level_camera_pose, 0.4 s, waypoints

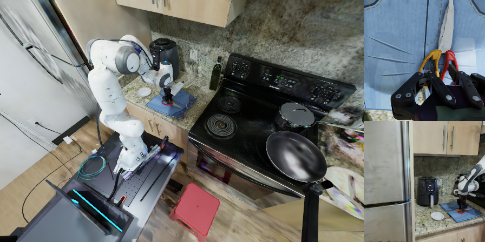R -114 848 858, -1 100 -1, -50 -1 -86, 38. Camera 881, -1 80 61, 100 1 0
R471712465499600499450499414038

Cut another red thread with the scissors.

R471713466499600500450500413058
